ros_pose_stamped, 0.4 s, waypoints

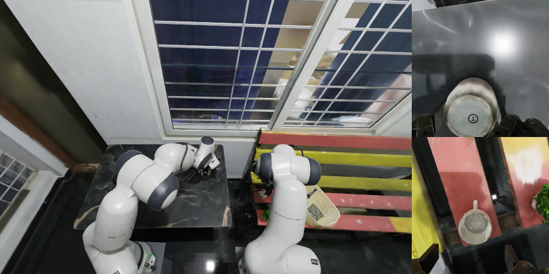R 466 -487 -112, -1 0 -100, -96 30 1, 88. L 507 -28 42, 1 0 -100, -100 5 -1, 70. Camera -47 -20 1081, 64 0 -77, 4 -100 3
right_pose: {position: {x: 0.4656, y: -0.4873, z: -0.1120}, orientation: {x: 0.594, y: -0.805, z: -0.003, w: 0.003}}
right_gripper: {position: 0.0878}
left_pose: {position: {x: 0.5075, y: -0.0278, z: 0.0423}, orientation: {x: -0.691, y: 0.723, z: -0.005, w: 0.002}}
left_gripper: {position: 0.0699}

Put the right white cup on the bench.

right_pose: {position: {x: 0.4654, y: -0.4798, z: -0.0789}, orientation: {x: 0.580, y: -0.814, z: -0.033, w: -0.005}}
left_pose: {position: {x: 0.5060, y: -0.0303, z: 0.0711}, orientation: {x: -0.702, y: 0.712, z: 0.001, w: -0.017}}
left_gripper: {position: 0.0297}
